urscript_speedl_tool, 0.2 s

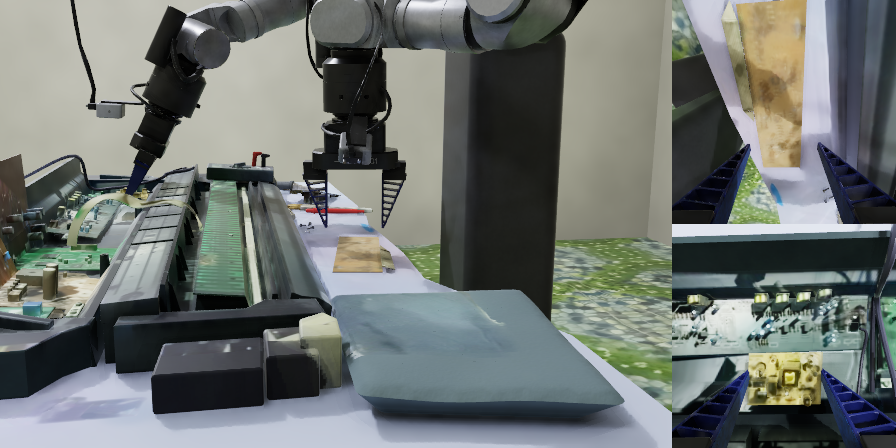R -355 214 1330, -49 87 -7, -14 0 99, 81. L 26 219 1111, 0 100 0, -100 0 5, 80. Camera 259, 0 20 98, 100 0 0

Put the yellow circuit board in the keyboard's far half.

speedl(in_tool([0.002, 0.000, -0.001, 0.00, 0.00, 0.00]), a=5) # right
rq_move(155) # right
speedl(in_tool([0.003, -0.001, -0.002, 0.00, -0.01, 0.00]), a=5) # left
rq_move(55) # left
